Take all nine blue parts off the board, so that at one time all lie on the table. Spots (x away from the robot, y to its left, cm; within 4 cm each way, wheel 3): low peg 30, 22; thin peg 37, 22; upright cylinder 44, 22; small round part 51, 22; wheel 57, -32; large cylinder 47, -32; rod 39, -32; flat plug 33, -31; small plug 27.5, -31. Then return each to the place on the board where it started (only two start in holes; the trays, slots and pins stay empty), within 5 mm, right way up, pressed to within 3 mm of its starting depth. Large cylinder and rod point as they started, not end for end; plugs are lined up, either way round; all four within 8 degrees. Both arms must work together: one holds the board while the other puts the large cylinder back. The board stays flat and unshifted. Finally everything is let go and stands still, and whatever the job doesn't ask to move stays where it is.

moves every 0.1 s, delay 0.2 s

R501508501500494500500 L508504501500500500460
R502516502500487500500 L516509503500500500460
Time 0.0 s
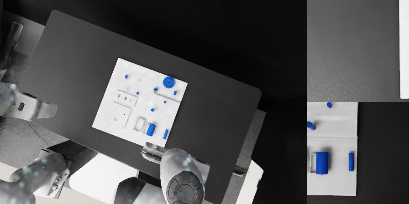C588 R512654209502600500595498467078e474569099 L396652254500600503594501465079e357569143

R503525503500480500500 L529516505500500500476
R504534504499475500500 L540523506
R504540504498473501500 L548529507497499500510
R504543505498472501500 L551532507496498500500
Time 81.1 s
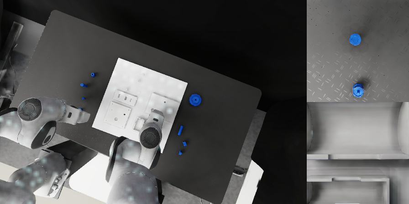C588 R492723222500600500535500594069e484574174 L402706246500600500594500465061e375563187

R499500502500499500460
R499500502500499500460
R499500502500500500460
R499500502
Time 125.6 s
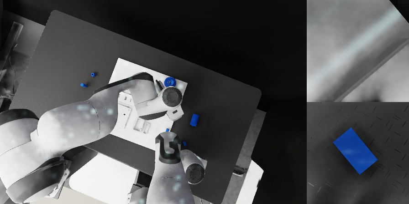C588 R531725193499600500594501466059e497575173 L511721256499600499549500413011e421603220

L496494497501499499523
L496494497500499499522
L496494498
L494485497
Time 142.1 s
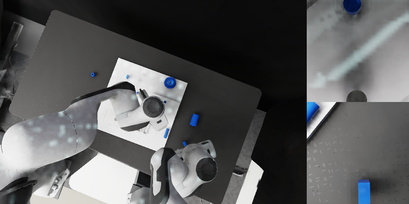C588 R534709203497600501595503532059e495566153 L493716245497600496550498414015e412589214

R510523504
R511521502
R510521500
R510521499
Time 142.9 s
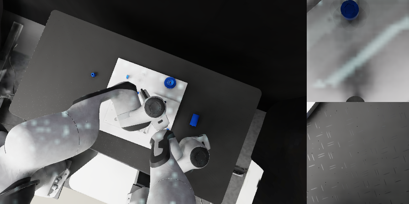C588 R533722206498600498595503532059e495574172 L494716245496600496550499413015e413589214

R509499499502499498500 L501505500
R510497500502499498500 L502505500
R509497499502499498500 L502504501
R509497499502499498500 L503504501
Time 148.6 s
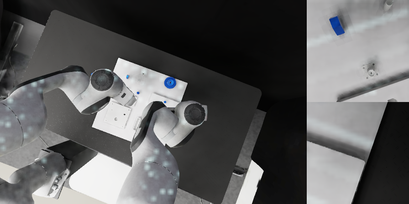C588 R527709247499600503600501496011e483577178 L453707270498600501578502437038e393576212

R493514552497516499490 L455496516499489497500
R494523544497515499490 L454496517499489497500
R495531537497514499490e493536534 L455496516499489497500
R497531525497510499490e496531529 L455496516499489498500
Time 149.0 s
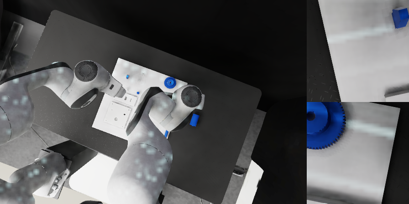C588 R524711261498600503598502482011e480583186 L441708277498600501585502447038e389575213

R500528516497507499490 L458496515499490498500
R503518510498505500490 L469495509499493497500
R504508508499504500490 L475495506499494497500
R503501508500504500490 L479495504499495497500
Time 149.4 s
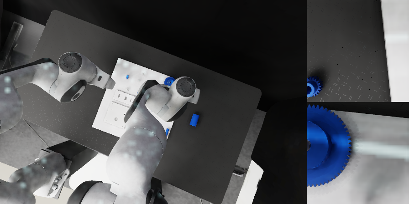C588 R523720267499600500597501475011e479590193 L428709284498600501590503457038e386575215

R502498507500503500490 L480496504499495497500
R501498507 L481496503499495497500
R501499505 L483496503499496497500
R501501503 L486496501499497497500
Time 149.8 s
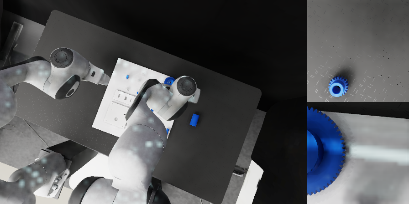C588 R523721268499600500596501473011e479592194 L422709287498600501593502462038e384575216

L488496501499498497500
R501502500 L491496499499498497500
L494496498499499497500
L497496497499500497500
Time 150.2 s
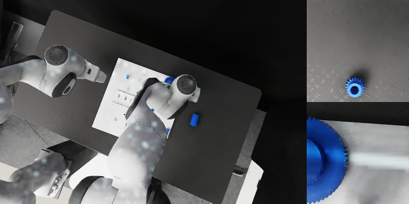C588 R523721269499600501596501472011e479592194 L418709289498600501594502465038e383575216

L498496497499500497500
R501498499 L498496497499500497500
R500501498 L498496497499500497500
R499503498 L498496497
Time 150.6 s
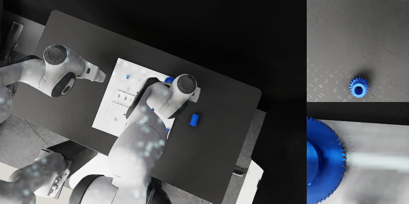C588 R523721269499600500596501471011e479593195 L417709289498600501594502466038e383575216

R499505497 L498496496
R499506497 L499497496
R498505498 L501498496
R498504499 L501499498
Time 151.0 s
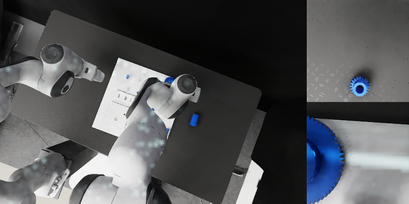C588 R524722269499600499596501471011e479593195 L416708289500600500594500466038e382575216

R498502499
R498502500
R498502500
R498502500
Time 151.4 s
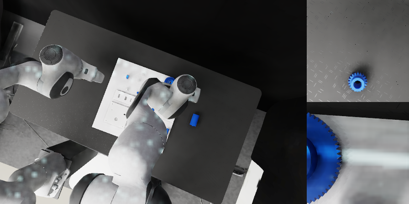C588 R524723268499600499596500471011e479594195 L417707288500600500594500466038e382574215

R498502500
R498502500
R498502500
R498499500501500500534 L502509504
R498497500501500500534 L504517508
R498497500501500500530 L506529512
R500497499501500500508 L507542515
R500496499 L506546515
R500496499 L505546514
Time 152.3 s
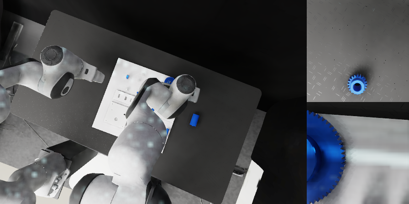C588 R523723268499600499596501472045e479594195 L417710289501600500594499466038e382576217

R500488498 L503538511
R500479496 L502529508
R500467495501499500500 L502518507
R501456493 L502511507
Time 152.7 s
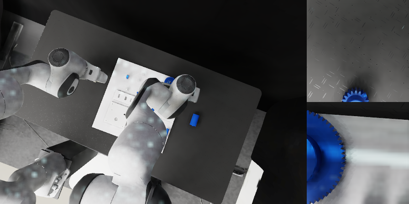C588 R523723268499600499596501472042e479593195 L417720289502600499594498467038e384581224

R503455486500490500500 L502507508
R505458478499482500500 L502506508
R508467470498475500500 L502506508
R511474465497472501500 L502506507
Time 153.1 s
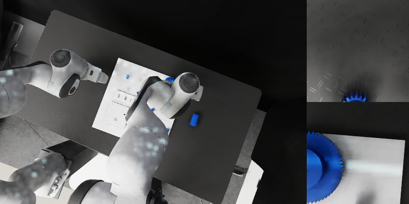C588 R525714270500600502597500475042e479590192 L417722289502600499594497467038e385583226

R514481463497471501536 L502506504
R516484463498471501536 L502505502
R517487464498470501522 L501503500500499501462
R517488465499470501500 L500500500500499500462
